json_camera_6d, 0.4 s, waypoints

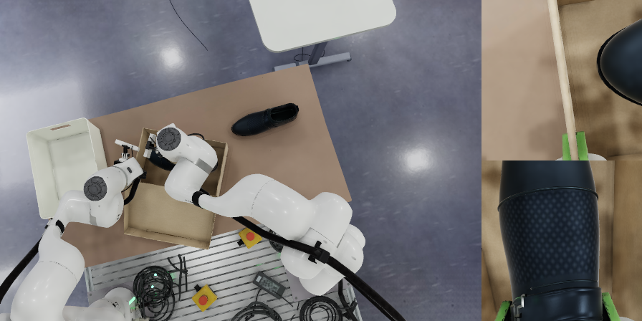R -198 -3 1317, 0 17 99, 19 -97 16, 75. L -399 32 1366, 5 -15 99, 98 18 -3, 7. Camera 1445, 0 -16 -99
{"right": {"position": [-0.198, -0.003, 1.317], "rotation": [-0.981, -0.189, 0.029, 0.192, -0.968, 0.163], "gripper": 0.075}, "left": {"position": [-0.399, 0.032, 1.366], "rotation": [0.172, -0.973, -0.154, 0.984, 0.178, -0.027], "gripper": 0.007}}

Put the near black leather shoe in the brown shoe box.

{"right": {"position": [-0.199, 0.006, 1.376], "rotation": [-0.981, -0.192, 0.024, 0.193, -0.968, 0.160], "gripper": 0.034}, "left": {"position": [-0.398, 0.032, 1.366], "rotation": [0.172, -0.973, -0.154, 0.984, 0.178, -0.027], "gripper": 0.000}}
